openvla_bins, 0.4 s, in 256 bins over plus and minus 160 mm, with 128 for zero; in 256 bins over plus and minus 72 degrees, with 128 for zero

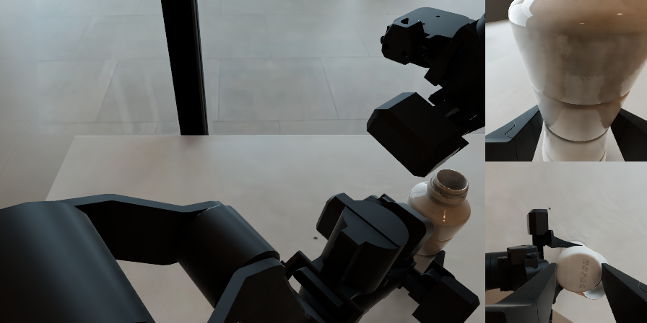R 186 -15 393, -9 54 84, 81 -45 38, 32. L 220 101 495, 75 -20 63, 62 55 -57, 50. Camera 491, 0 -72 -70

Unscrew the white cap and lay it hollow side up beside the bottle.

71 116 99 165 100 146 0 70 124 126 128 120 121 25
